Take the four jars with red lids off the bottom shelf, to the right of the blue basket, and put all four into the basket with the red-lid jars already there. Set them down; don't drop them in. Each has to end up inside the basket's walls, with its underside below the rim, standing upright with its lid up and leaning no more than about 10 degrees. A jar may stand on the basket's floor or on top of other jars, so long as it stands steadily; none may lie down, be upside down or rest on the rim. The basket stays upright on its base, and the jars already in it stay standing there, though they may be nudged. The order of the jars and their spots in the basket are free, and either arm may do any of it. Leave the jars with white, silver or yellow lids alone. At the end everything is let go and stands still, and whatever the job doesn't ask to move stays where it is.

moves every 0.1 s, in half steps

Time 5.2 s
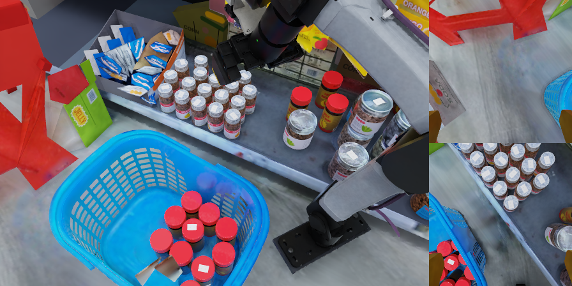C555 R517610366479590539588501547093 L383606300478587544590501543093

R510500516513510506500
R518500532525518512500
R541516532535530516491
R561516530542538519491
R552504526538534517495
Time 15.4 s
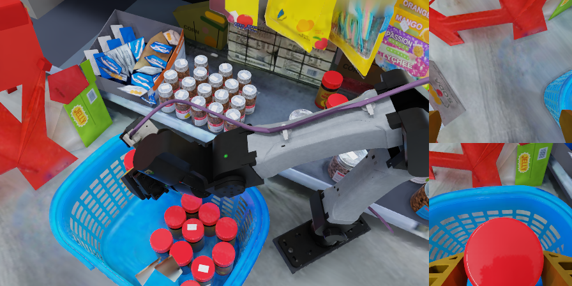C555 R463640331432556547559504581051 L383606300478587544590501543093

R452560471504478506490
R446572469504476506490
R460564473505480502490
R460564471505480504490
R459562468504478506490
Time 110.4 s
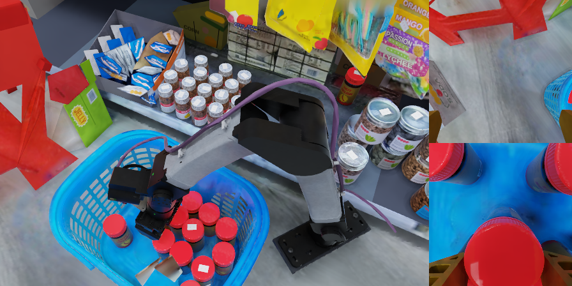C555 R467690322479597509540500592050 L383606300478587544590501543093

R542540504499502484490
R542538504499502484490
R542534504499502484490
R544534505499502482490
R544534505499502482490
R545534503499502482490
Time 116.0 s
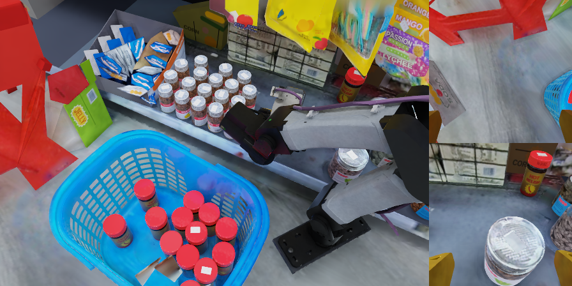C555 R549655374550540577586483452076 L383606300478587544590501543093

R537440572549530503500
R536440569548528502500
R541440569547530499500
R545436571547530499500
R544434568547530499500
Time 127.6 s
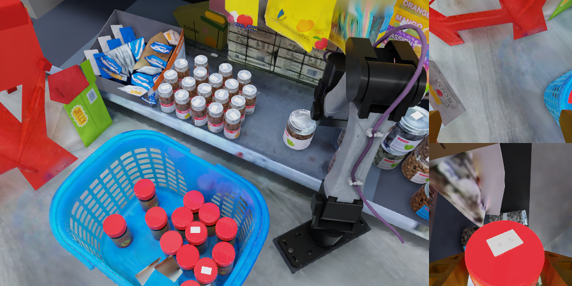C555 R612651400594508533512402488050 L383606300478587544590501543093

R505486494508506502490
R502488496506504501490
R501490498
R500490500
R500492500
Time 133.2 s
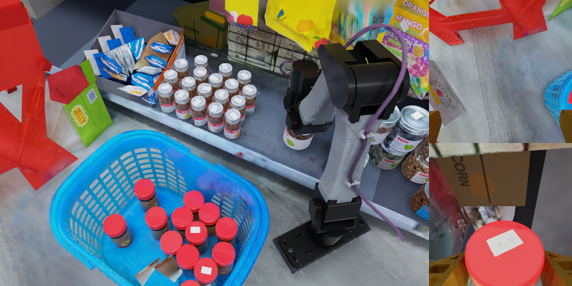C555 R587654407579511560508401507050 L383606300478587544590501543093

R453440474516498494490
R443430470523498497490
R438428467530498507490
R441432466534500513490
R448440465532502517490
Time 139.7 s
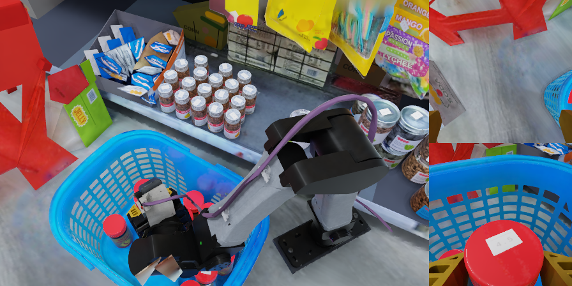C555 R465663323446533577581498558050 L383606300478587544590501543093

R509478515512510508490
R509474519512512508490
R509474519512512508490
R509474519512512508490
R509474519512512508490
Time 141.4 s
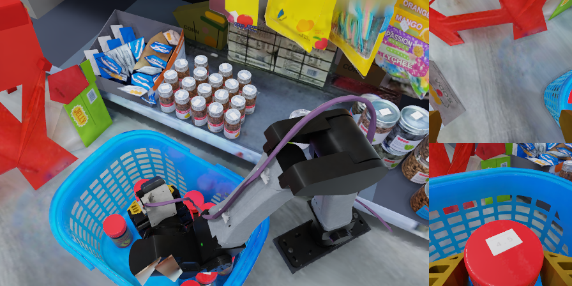C555 R466660325448527581584499555050 L383606300478587544590501543093

R496520498498500505490
R498526499
R499530497
R501526498
R501524498499500497490
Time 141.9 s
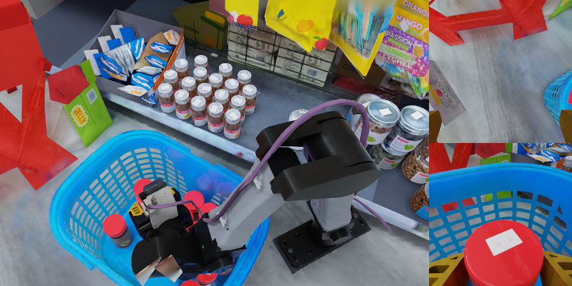C555 R466662325447526581584500555050 L383606300478587544590501543093

R501524498500500496490
R503526499
R501524498
R501520498
R501516498
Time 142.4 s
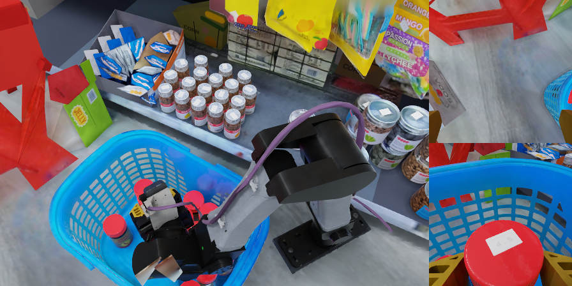C555 R466664325447526581584499555050 L383606300478587544590501543093

R501514498
R501514498
R501514498
R501514498
R500508500
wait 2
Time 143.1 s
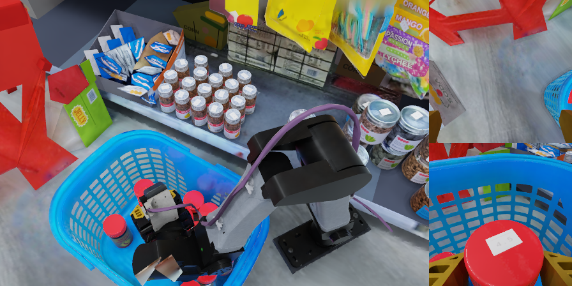C555 R466666325448527581584498555050 L383606300478587544590501543093

hold
R498502499
R500506500
R500506500
R501508498
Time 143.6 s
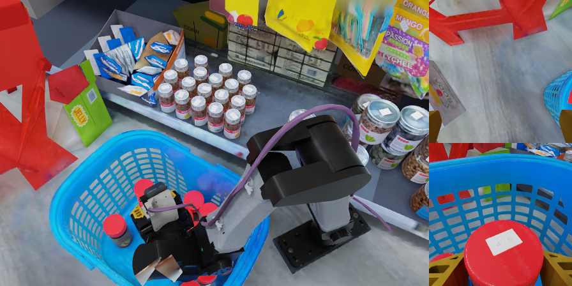C555 R466666325448527581584499554050 L383606300478587544590501543093

R501508498
R501508498
R500508500499500497528
R500506500499500497528
R500506500500498496523
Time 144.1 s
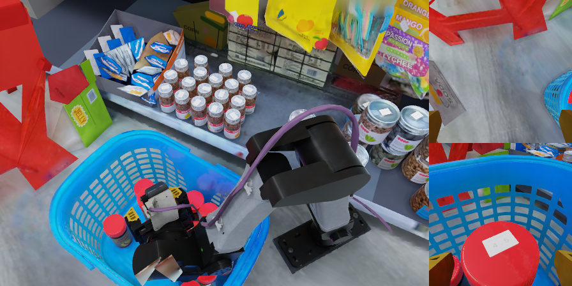C555 R466666325448526581584500554076 L383606300478587544590501543093

R501508498
R501508498501498494500
R501508498501498494500
R508482493501500494500
R515456487502504495500
R517434481
R514412474500502504500
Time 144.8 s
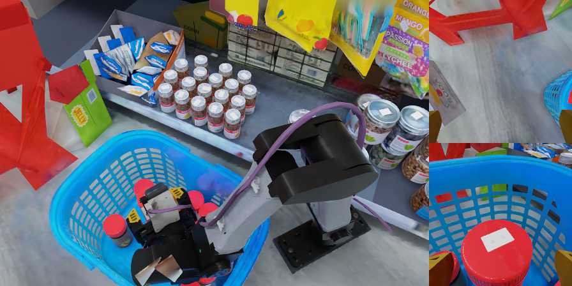C555 R467663323450527582585497553077 L383606300478587544590501543093

R515412496498502499500
R517422521496502489500
R522436552496506480500
R525446571493506477500
R527454580490506474500
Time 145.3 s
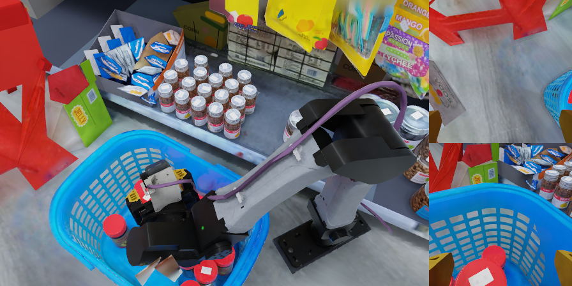C555 R471651330455531584587495548077 L383606300478587544590501543093

R518468552493500477500
R520476547491498476500
R527484552490496474500
R537484568488500473500
R533480557490500478500
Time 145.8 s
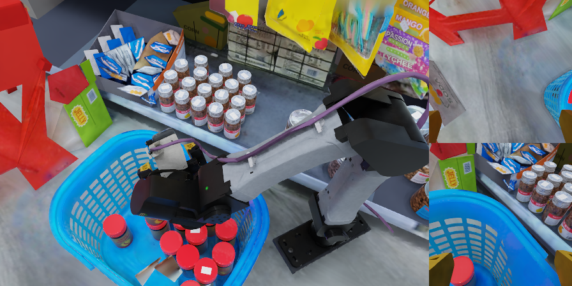C555 R477648344465540585589486543077 L383606300478587544590501543093

R539488549490496478488
R546498548487496474488
R557500559486498472494
R552502546489496475500
R554508540487494474486
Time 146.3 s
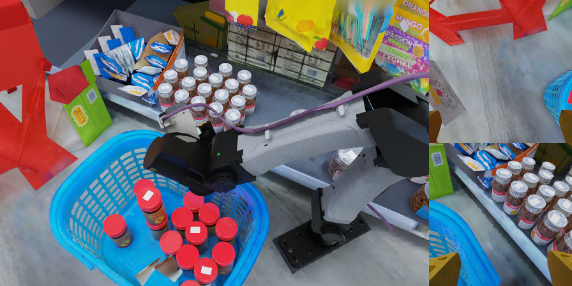C555 R485647356474547584589478540062 L383606300478587544590501543093

R559508540486492474486
R570504549484496473492
R556502536486494478500
R559504529483492479486
R565510525481490478486
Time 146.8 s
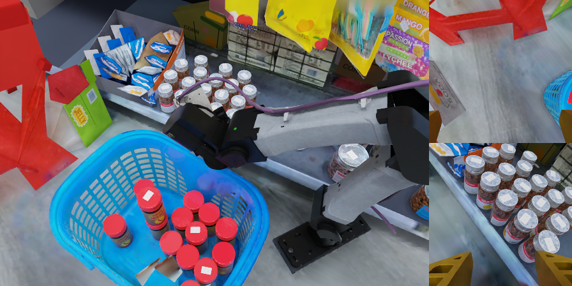C555 R496648366483556582587470538042 L383606300478587544590501543093

R580510532480492476492
R562506519482492481500
R560508512481488483485
R567512508480488482485
R584512514477490483492
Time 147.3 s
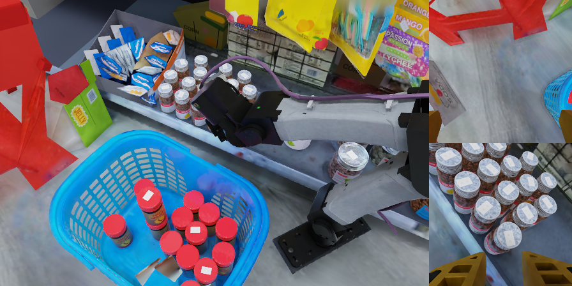C555 R511649373493564576585464538024 L383606300478587544590501543093

R566508506481490485500
R565510497480486486486
R568514491477484487486
R583514492475486488492
R564510490480486491500
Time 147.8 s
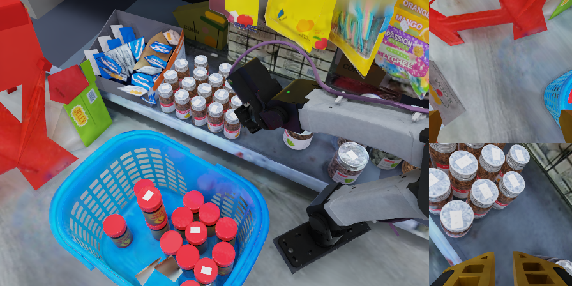C555 R526650377499571570583461540010 L383606300478587544590501543093

R558512478479482493500
R562516471477480494500
R576516469476484495500
R558512469479484497500
R551512460480480500500
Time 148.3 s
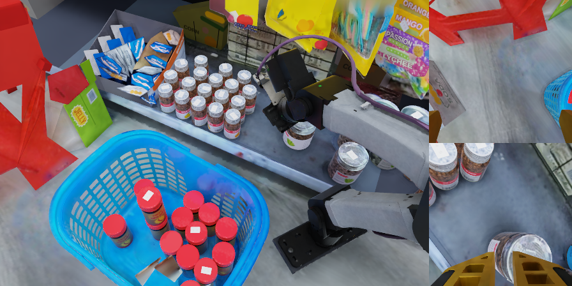C555 R543652376504579562581462544009 L383606300478587544590501543093

R553514452480480504500
R564514446480482504500
R541510453484480506500
R533510447488478508500
R534512441489480510500
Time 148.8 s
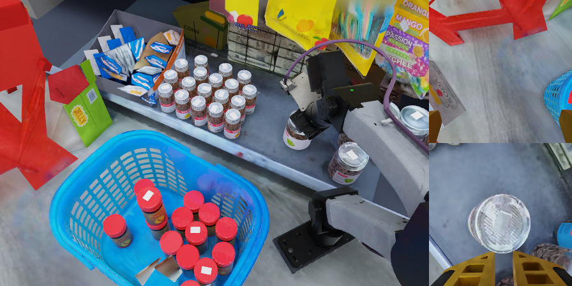C555 R558653369504583555582465546009 L383606300478587544590501543093

R542510436491484511500
R540506432497484512500
R533508432501484512500
R513508442503482512500
R515496456514482504500
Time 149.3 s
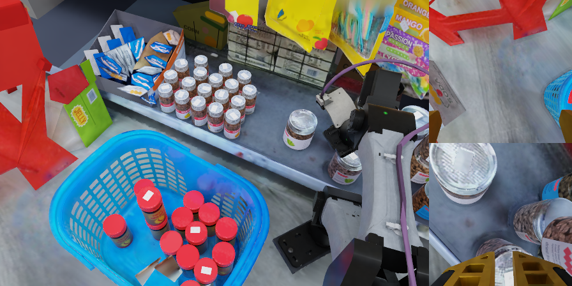C555 R573653358507583555586466539009 L383606300478587544590501543093

R522486471524482496500
R515488481524484496500
R520482489527484484500
R526476501530484477500
R521476503527486479500
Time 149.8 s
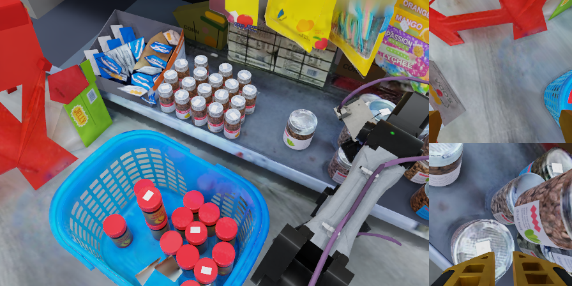C555 R584652352519576562585455529009 L383606300478587544590501543093

R531468510529486469500
R542462515532482459500
R556462512534484450500
R557460515533480447500
R533458524528474453500
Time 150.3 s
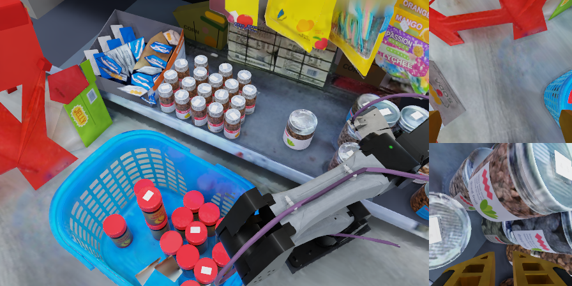C555 R596651349536565567575437521009 L383606300478587544590501543093

R522470528524474462500
R515482529520474470500
R513492524517478477500
R511490520515482481500
R500488524515480487500
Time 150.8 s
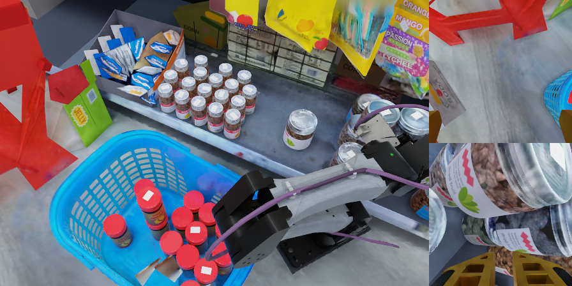C555 R600653350539558572566428522009 L383606300478587544590501543093

R490490526514480489500
R486494526512480492500
R481498527511480494500
R481498527511480496500
R479496528511478496500
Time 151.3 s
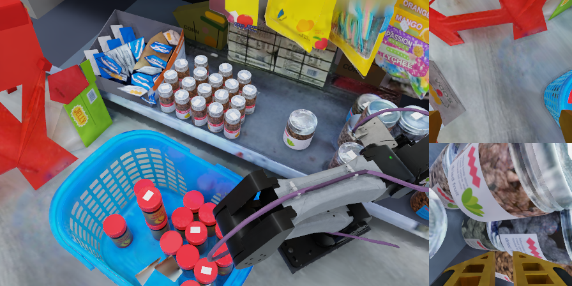C555 R600655352538557573564427523009 L383606300478587544590501543093

R482492525511480496500
R484488521511482496500
R485486519511484496500
R485486519511484496500
R485486519511484494500
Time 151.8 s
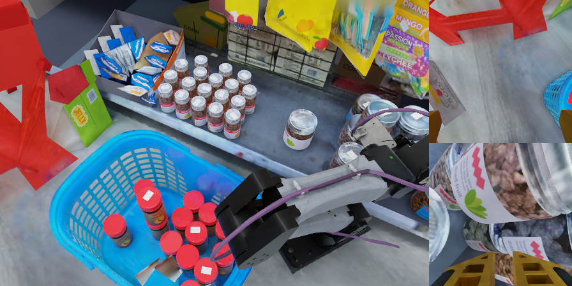C555 R600655352537557574564427524009 L383606300478587544590501543093

R485486519511484496500
R484486517511486496500
R487488514508488497500
R491492509505492498500
R496494505
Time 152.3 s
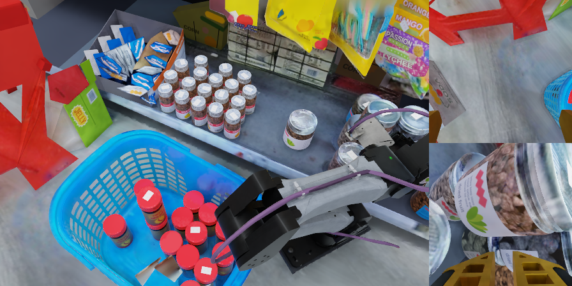C555 R598654355532553578562426525009 L383606300478587544590501543093

hold
hold
hold
hold
hold
R506496496499508497490
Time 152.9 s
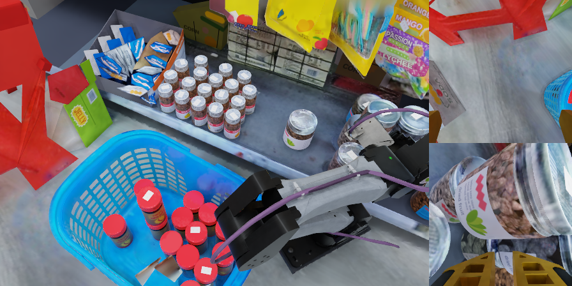C555 R598653355532553579561425525005 L383606300478587544590501543093

R512492497500512496490
R513492501501514494500
R514498504501514498500
R513504506499514502500
R515508507498516505500
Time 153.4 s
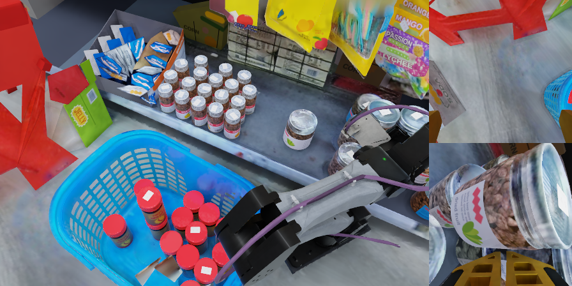C555 R597652357533550580558422525000 L383606300478587544590501543093

R515508511498516505500
R517510512497516507500
R516510514498516505500
R516508514498514505500
R514504513500512504500
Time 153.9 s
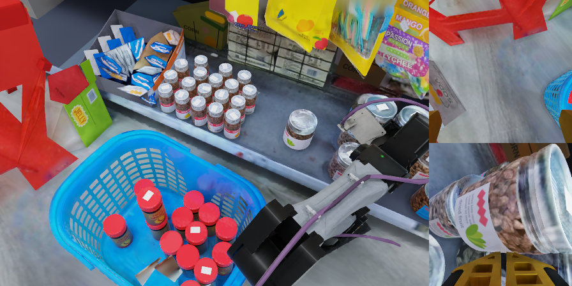C555 R596653361532552579559423526000 L383606300478587544590501543093

R513504510500512504500
R511504509501510503500
R507506510498506504500
R505508509498506504500
R506506505498506504500
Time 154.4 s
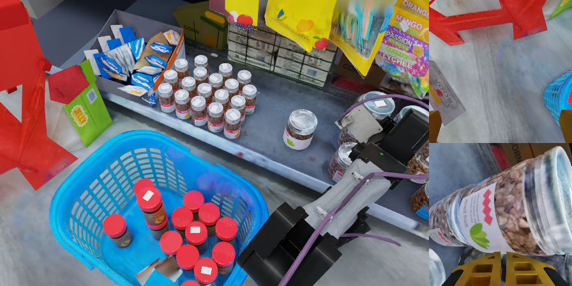C555 R595653363530552580559424527000 L383606300478587544590501543093

R510504502498508504500
R513502500499510502500
R513504500498510504500
R513502500499510502500
R514502498499510502500
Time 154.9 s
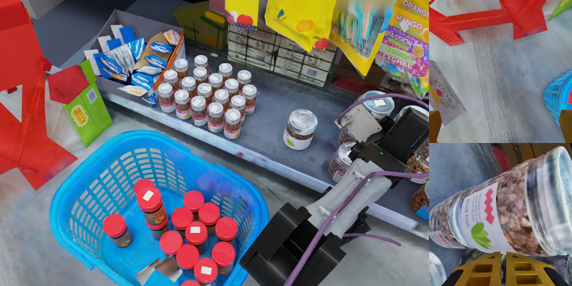C555 R595654364530552580560425527000 L383606300478587544590501543093

R512502499499508502500
R510500498499506502500
R505500498
hold
R503496499
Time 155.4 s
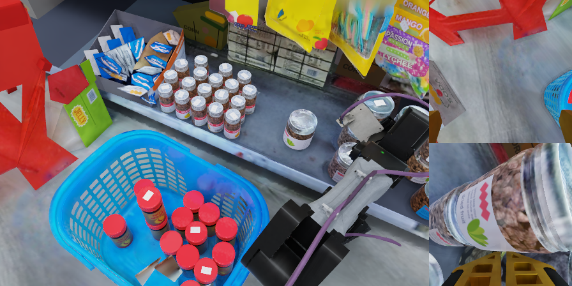C555 R596654364532553578562425526000 L383606300478587544590501543093

hold
hold
hold
hold
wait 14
R484490482499494502500
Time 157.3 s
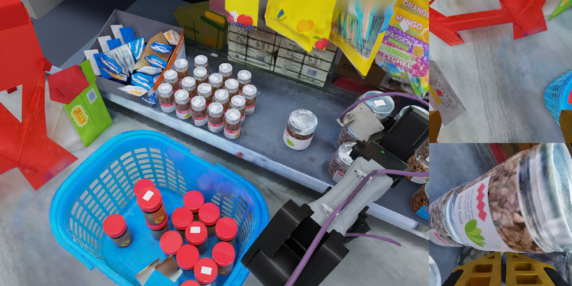C555 R596654364532553579561425525000 L383606300478587544590501543093

R468478464498490504500
R470456451503500508514
R468444450506508511505
R448442474504504524510
R428448494502498538506
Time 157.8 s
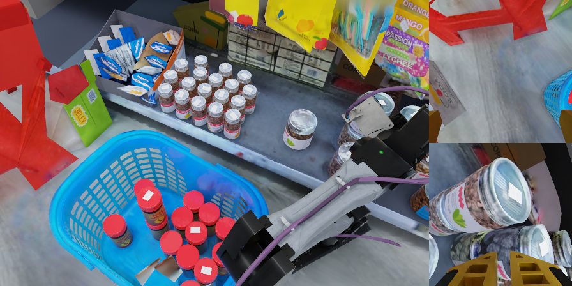C555 R593639357534548581562424519009 L383606300478587544590501543093

R416472506496494553522
R420500507487498562516
R430532499473504565523
R435548492466508566515
R439546485460512559522
